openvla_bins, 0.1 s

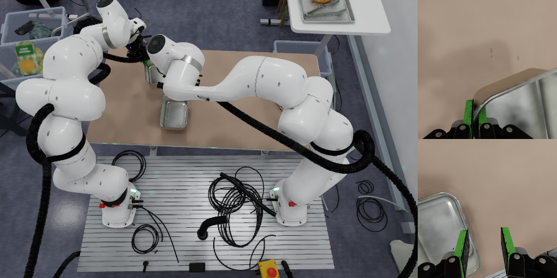R -84 -220 1060, 23 21 95, 94 19 -27, 40. L -314 -381 1200, 21 39 90, 98 -5 -21, 8. Camera 1080, 1 -39 -92

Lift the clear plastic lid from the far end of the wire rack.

133 126 125 129 128 129 112 131 130 127 128 128 128 1
